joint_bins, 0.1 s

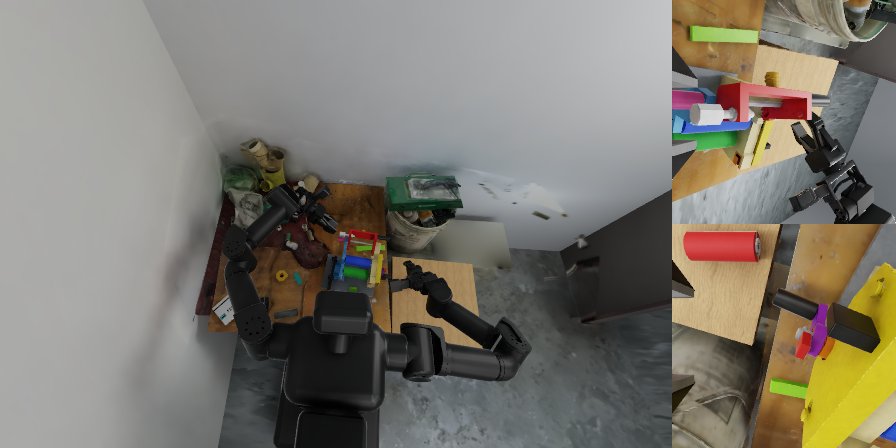R joints 6 -80 26 -135 26 33 38, 383 -295 152, 53 13 -84, 78 30 54, 55. L joints -77 33 -75 -69 48 35 -78, 497 55 287, -33 -78 -54, -90 9 42, 38. Camera -85 14 1424, 47 2 -88, 9 -100 2

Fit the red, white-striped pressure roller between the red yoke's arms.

125 133 132 136 131 123 135 133 128 128 128 128 128 128 128 93
